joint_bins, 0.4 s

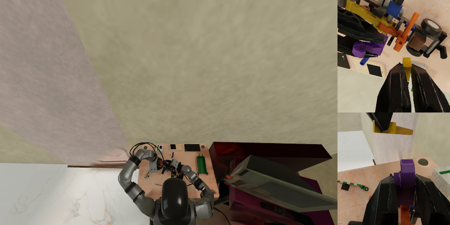R joints -34 -24 37 3 27 4 29, 298 64 135, 34 93 -14, 94 -34 7, 18. L joints -114 70 -105 8 5 -52 -47, 291 116 177, 13 -26 -96, -5 96 -27, 6. Camera -55 50 1145, 64 0 -77, 2 -100 2

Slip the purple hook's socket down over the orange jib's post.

122 141 130 149 125 119 126 0 128 128 128 128 128 128 128 0
